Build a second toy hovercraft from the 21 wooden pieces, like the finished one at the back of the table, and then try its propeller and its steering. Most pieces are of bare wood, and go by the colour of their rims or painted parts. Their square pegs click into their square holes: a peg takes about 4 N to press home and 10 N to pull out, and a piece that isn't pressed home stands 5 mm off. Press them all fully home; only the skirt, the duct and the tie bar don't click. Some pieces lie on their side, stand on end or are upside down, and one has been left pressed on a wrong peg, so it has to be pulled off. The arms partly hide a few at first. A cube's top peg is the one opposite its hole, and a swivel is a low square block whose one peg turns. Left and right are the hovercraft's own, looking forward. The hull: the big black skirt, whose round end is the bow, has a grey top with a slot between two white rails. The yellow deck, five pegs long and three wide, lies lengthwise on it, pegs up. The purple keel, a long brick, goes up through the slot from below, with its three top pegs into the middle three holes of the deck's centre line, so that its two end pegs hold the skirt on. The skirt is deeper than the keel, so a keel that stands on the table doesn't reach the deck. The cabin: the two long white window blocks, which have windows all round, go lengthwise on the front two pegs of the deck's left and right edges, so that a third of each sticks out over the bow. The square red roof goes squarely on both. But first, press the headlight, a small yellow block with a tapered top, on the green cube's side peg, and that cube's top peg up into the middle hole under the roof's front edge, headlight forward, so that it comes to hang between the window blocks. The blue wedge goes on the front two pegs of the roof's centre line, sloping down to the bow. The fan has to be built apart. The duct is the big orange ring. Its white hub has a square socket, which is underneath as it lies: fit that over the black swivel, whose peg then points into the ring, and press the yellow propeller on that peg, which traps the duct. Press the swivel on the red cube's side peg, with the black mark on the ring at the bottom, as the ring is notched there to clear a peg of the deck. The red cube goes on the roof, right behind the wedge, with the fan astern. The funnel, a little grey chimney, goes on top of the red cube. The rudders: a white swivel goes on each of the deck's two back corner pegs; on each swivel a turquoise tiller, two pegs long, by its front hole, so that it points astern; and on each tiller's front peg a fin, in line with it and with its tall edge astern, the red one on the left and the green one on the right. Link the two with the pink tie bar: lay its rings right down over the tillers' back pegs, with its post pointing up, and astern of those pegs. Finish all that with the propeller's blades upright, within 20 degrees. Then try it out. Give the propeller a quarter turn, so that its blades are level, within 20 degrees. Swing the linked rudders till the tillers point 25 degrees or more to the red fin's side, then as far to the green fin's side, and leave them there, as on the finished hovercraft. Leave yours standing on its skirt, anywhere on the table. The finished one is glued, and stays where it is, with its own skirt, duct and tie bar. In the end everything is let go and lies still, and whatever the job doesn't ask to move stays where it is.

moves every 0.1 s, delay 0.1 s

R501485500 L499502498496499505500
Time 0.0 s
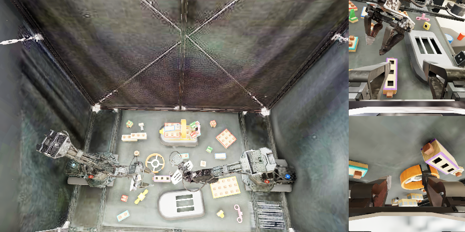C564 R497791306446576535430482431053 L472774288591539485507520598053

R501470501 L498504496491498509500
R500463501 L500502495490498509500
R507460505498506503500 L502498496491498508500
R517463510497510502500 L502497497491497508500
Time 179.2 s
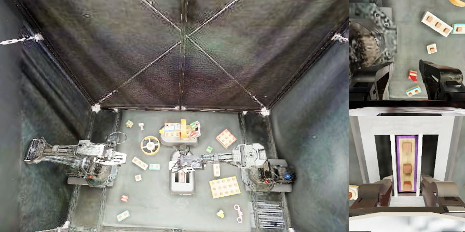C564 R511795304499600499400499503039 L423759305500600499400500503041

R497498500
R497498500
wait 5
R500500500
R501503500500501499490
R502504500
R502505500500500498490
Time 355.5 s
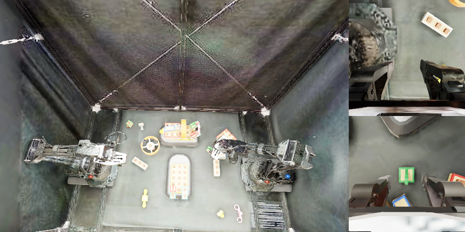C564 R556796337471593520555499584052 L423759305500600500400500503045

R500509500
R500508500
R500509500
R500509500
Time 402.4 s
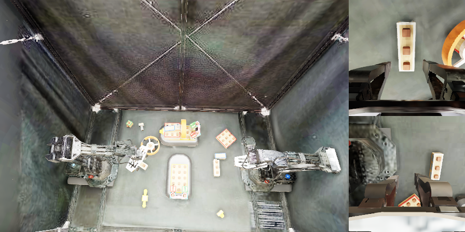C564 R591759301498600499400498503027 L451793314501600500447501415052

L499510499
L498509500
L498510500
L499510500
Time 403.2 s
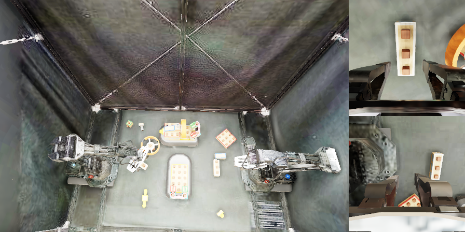C564 R591759301498600499400498503027 L451798314501600500447501415052

L498509500
L498510499
L498509499
L498507499
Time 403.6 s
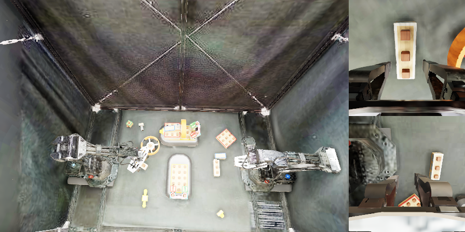C564 R591759301498600499400498503027 L451800314501600500447501415052

L498504499
L497503499
L497502499
L498502500
L499502500
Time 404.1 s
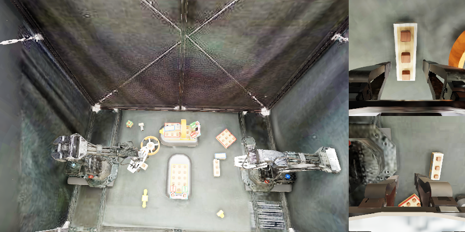C564 R591759301498600499400498503027 L451801314501600500447501415052

hold
hold
L499501500499500500460
L500500500499500500460
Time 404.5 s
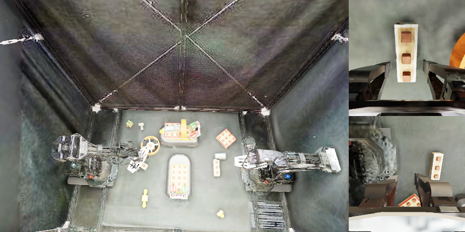C564 R591759301498600499400498503027 L450801314501600500447500415040

L500500500500500500460
L500500500500500500470
L500500500500500500470
L500500500500501500470
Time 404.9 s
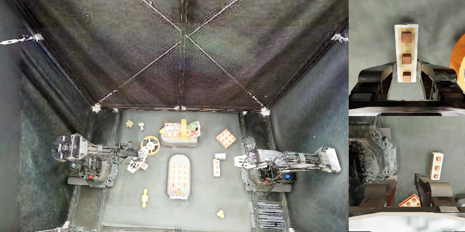C564 R591759301498600499400498503027 L450801314501600500447500415031

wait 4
L501482500
L501463500
L510447500500504499490
L518441499500508498490
L528452498500514498490
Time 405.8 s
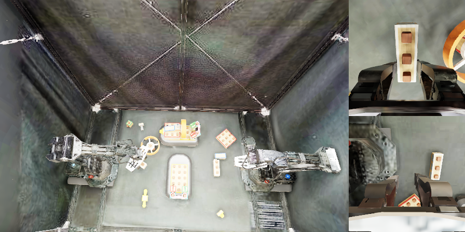C564 R591759301498600499400498503027 L452788314499600499443499418031

L535463497500518497490
L539476495500521497490
L541484493500522498490
L541488492500522498490
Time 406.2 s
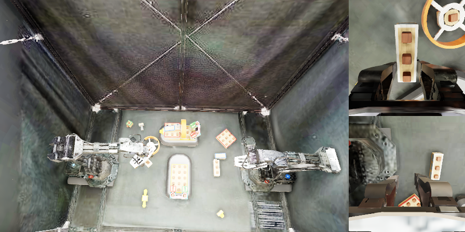C564 R591759301498600499400498503027 L463779314500600499425499434031

L540489492500521498490
L541489491500521498490
L541489490501522498490
L540490489501522497490
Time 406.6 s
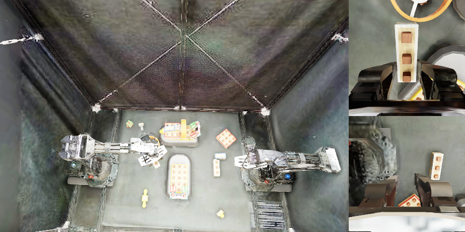C564 R591759301498600499400498503027 L475778312499600499411499455031

L540491489501522497490
L539492489500522497490
L539492489500522497490
L536493488500520497490
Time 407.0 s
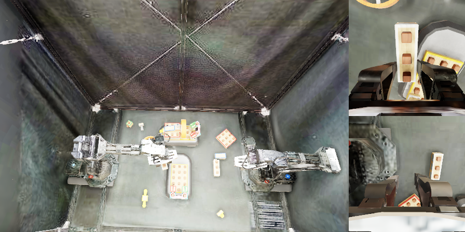C564 R591759301498600499400498503027 L487778310499600499402499481031

L532494488501518497490
L526493489501515497490
L519497492501510497490
L514500494500506497490
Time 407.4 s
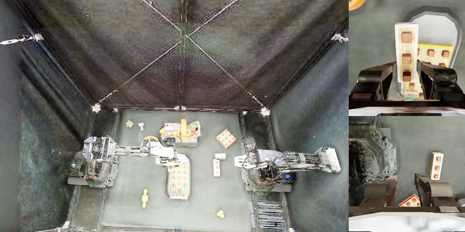C564 R591759301498600499400498503027 L495779308499600499400499498031

L511501495500504496490
L510499495500504496490
L509499495500504496490
L507499495500503497490
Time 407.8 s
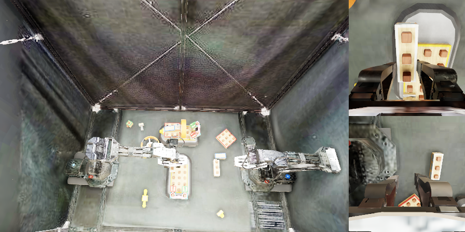C564 R591759301498600499400498503027 L497782307500600499400500502031

L507499495500503497490
L506496495500502498490
L505494494500502497490
L504492492500501497490
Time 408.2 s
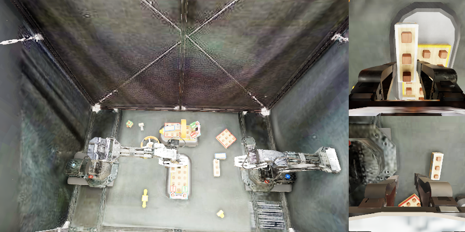C564 R591759301498600499400498503027 L497784307500600499400500503031

L504492492500501497490
L504492493
L503493495
L504492495
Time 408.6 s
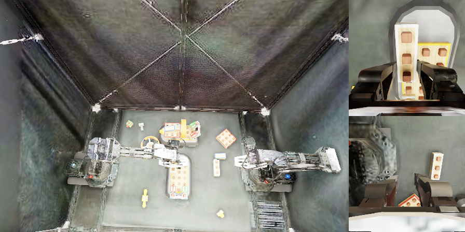C564 R591759301498600499400498503027 L498784306500600499400500504031

L504492495
L503492495
L503493496
L503493498
L503493500
L502494501
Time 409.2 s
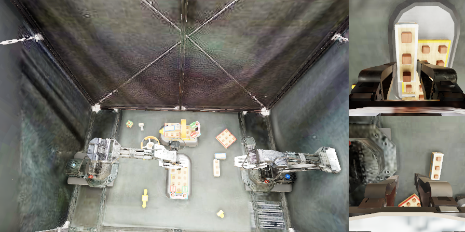C564 R591759301498600499400498503027 L498784305500600499400501505031

L502495501
L502496500
L501498500
hold
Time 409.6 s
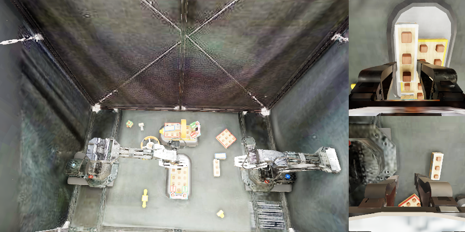C564 R591759301498600499400498503027 L498782305502600499400502505031

hold
hold
hold
L500501500
L501501500
L500502500
L500502499
L500502499
L500502499
L500502499
L501502500
L500502499
hold
L500502499
L500502499
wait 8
L500501500
L499504501501501501490
L499505501
L498506500500500502490
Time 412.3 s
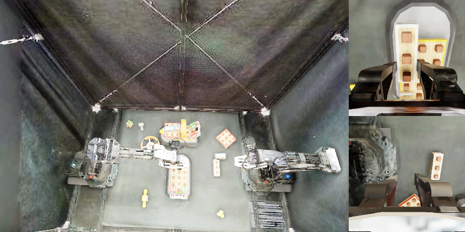C564 R591759301498600499400498503027 L499783305502600499400502505031

L498505500
L498505500
L499503500
L499504501
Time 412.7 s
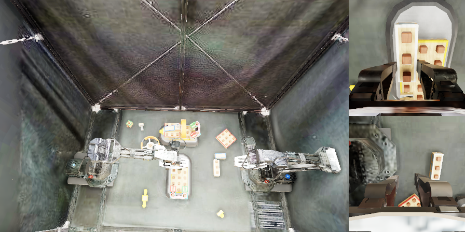C564 R591759301498600499400498503027 L499784305501600499400501505031

L499503500
L499503500
L498503500
L498503500
L499503500
L499503500
L499500500
L499497500
L500496500500500500490
L500495500
L501494500
L501495500
L501495501
L501494501
L501495501
L501495501
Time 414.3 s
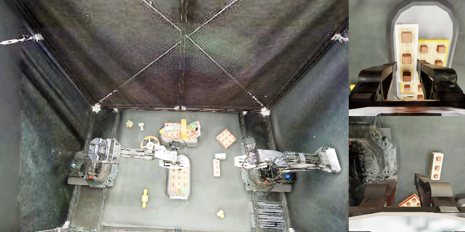C564 R591759301498600499400498503027 L499784305501600499400501505031

L501496500
L501497501
L501497500
L500498500
L500498500
L500498500
L500498500
hold
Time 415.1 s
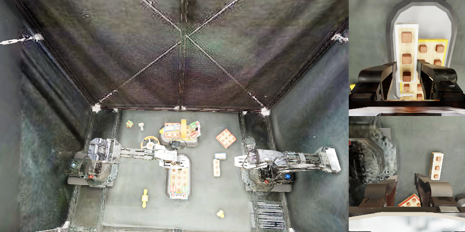C564 R591759301498600499400498503027 L499783305501600499400501505031

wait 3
L499502500
L499502500
L499503501
L498504501
L497507501500500502490
L497508500
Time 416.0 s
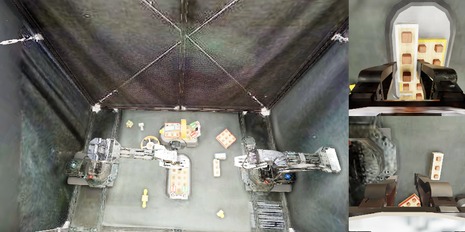C564 R591759301498600499400498503027 L499783305502600499400502505031

L497507500
L497507501
L497507500
L497507501
L497507500
L497507500
L498505500
L498504500
L499503501
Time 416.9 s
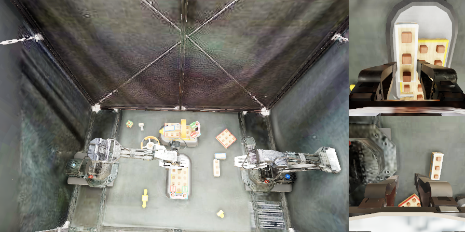C564 R591759301498600499400498503027 L498784305501600499400501505031

L499502500
hold
L500502500
L500502500
L499502500
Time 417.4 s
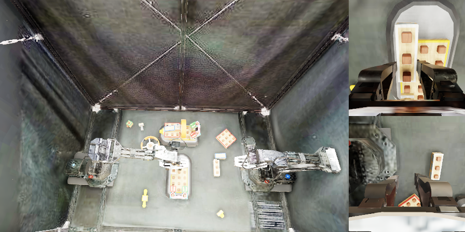C564 R591759301498600499400498503027 L498785305500600499400500505031

L499502500500500501490
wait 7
L500502500
L500504500
L500508500
L499511500500500501490
L498513500
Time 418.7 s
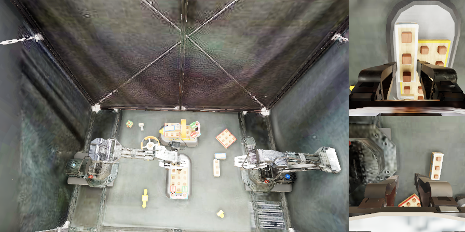C564 R591759301498600499400498503027 L498786305500600499400500505031

L497513500500500502490
L495514500500500503490
L495513501
L494515500500500503490
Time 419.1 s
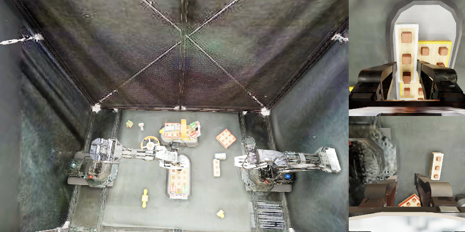C564 R591759301498600499400498503027 L498787305499600499400499504031

L493517500500500504490
L493516500500500504490
L493516500500500504490
L495513500500501503490
L497508500500501501490
L499504500500501500490
L501500500500500499490
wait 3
L500502500
L500502500
L500502500
hold
hold
L500501500500500500515
L500499500500500499515
L500500501500500500513
hold
L501498500
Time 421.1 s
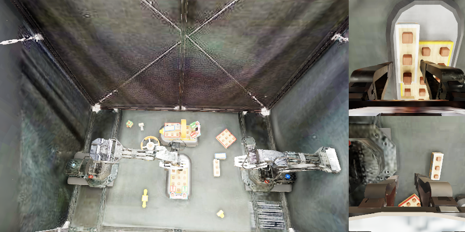C564 R591759301498600499400498503027 L498787305498600499400498504044

L502497500
L502497500
L502497500
L501497500
L501498500
L501498500
L501497500
L502497499
L501498500
L501498500
L501498500
L501498500
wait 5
R490506502500500500525 L499485499
R480513503500500500525 L497470500
R477515504500501500515 L496465500
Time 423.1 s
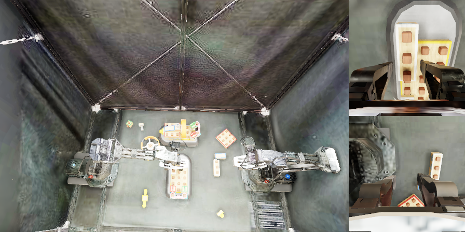C564 R588761301498600499400498503050 L498783305499600499400499505044

R476519504 L485469500
R476522504 L476472500
R474524505 L468473500
R482517504 L473484500
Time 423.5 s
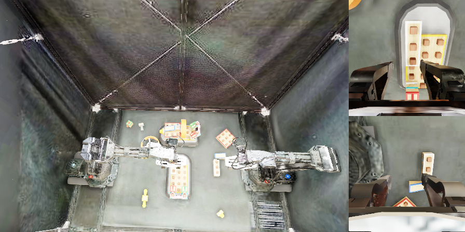C564 R579768302499600499400499504052 L492770305501600499400501505044

R484518504 L471488501
R483522504 L466489501
R479527505 L460486501
R485519504 L470491500
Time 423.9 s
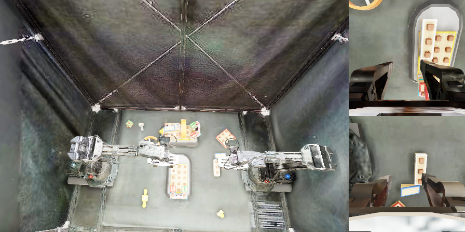C564 R572775303499600499400499504052 L482763305502600499400502505044

R487520504 L469494501
R486523504500500500500 L464495501
R484528505 L458493500501499502500
R489521504 L468497500
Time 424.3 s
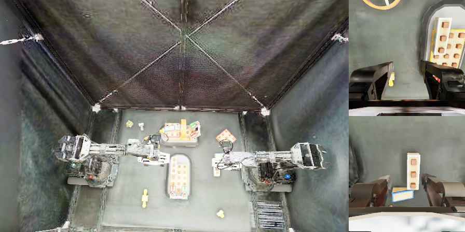C564 R566783305500600499400500505052 L472758305503600499400503505044

R493519503 L468500500
R497521502 L463501500500500504500
R498524501 L457500501500499504500
R499517501 L467502500500499504500
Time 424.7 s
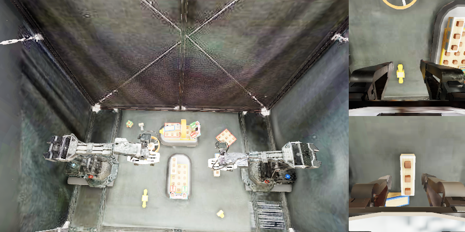C564 R564791305500600499400500505052 L460755305504600499400504504044

R500508500 L467506500500499504500
R501502500 L462508500500500504500
L457507501501499504500
L468507500500499504500
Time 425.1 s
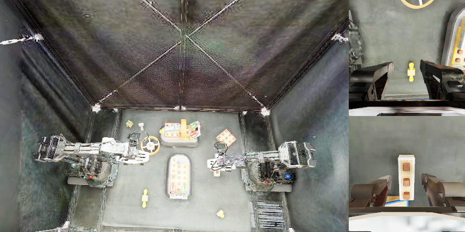C564 R564793305500600499400500505052 L448753305505600499400505504044

L468511500500500505500
L464513501501500505500
L462514501501499505500
L468513501501499505500
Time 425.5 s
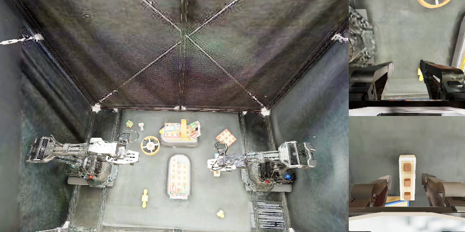C564 R564793305500600499400500504052 L437753305505600499400505504044

L474514500500500506500
L478514501500500506500
L481514500500500505500
L485513501500500505500
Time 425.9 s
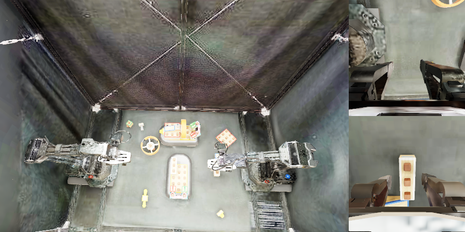C564 R564793305499600499400499504052 L429755305506600499400506503044

L488512500500500505500
L489512500501499506500
L490512500501499506500
L490512500501500506500
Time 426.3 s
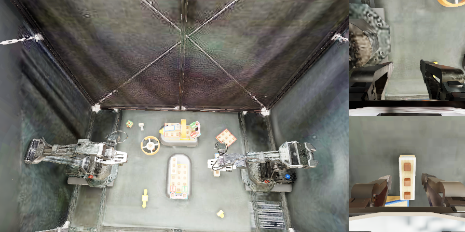C564 R564793305499600499400499504052 L425756305506600499400506503044

L490512501501500506500
L493511500500500506500
L495510500500500506500
L497509500500500506500
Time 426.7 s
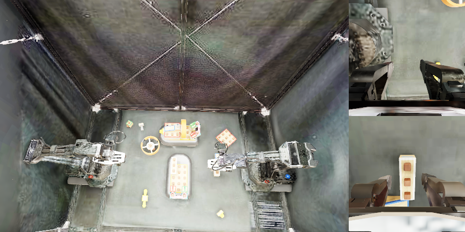C564 R564793305499600499400499504052 L423757305506600499400506503044

L498509500501500506500
L499509500501500506500
L499509500501500506500
L499507500500499505500
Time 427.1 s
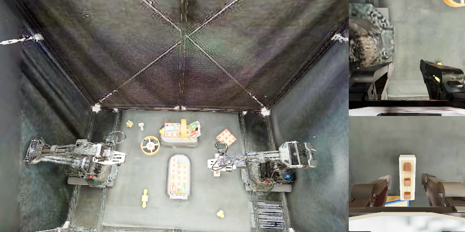C564 R564793305499600499400499504052 L423758305504600499400504504044

L499504500
L499503500
hold
hold
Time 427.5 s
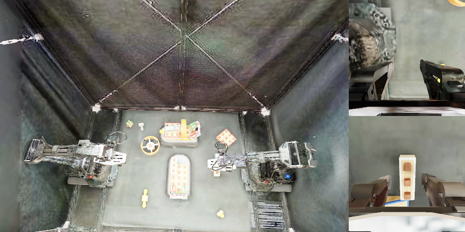C564 R564793305499600499400499504052 L423759305501600499400501503044

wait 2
R500503500500501500500
R498505500
R499508500
R500509500
R501508500
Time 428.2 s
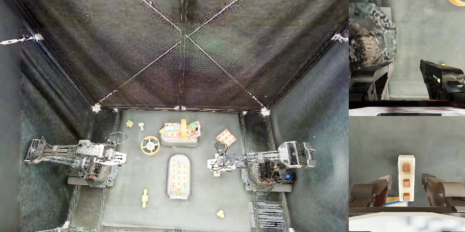C564 R564795305499600499400499504052 L423759305501600499400501503044

R500508500
R501509500
R500508500
R500508500
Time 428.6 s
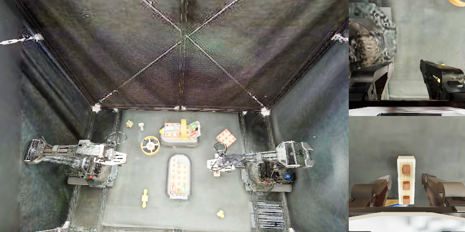C564 R564797305499600499400499504052 L423759305501600499400501503044

R501509500
R501508500
R501508500
R501509500
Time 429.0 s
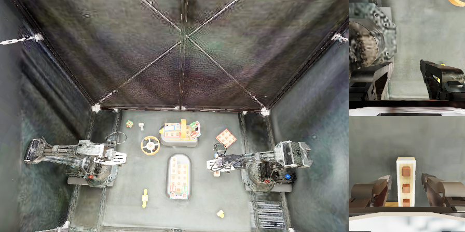C564 R564799305499600499400499504052 L423759305501600499400501503044

R501508500
R501505500
R501503500
R501502500
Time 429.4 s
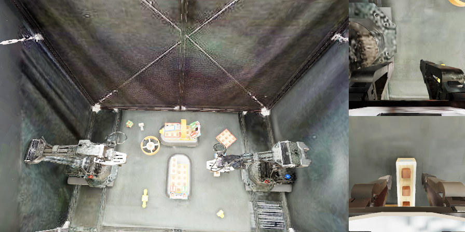C564 R564801305499600499400499504052 L423759305501600499400501503044

R501502500
hold
hold
hold
hold
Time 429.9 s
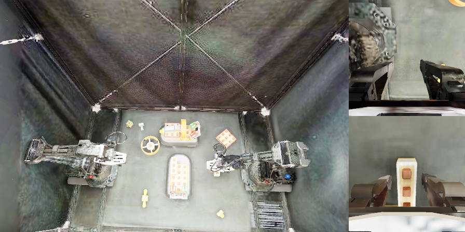C564 R564801305499600499400499504052 L423759305501600499400501503044

R499500500501500500460
R500500500501500500460
R499499500500500500461
R500500499500500500470
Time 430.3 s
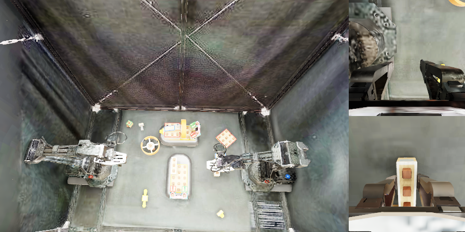C564 R564802306499600500400499505031 L423759305501600499400501503044

R500500499500500500470
R500500499500500500470
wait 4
R496483500
R491466500
R476463502
